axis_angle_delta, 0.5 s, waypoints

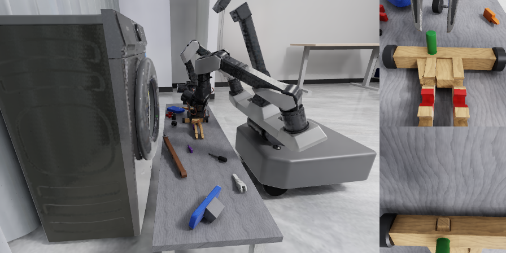R 272 -209 360, 7 69 -72, -100 7 -3, 28. L 265 -83 346, -4 -63 -78, -100 5 1, 60. Camera 451 1023 770, -12 -92 -37, -99 13 -1

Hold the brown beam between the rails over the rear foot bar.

right position: 0.2 -1.8 2.1; rotation: -0.36 -0.87 -0.33 1.5; gripper: 2.9
left position: 4.9 9.5 4.7; rotation: -0.25 0.76 0.61 2.3; gripper: 3.8
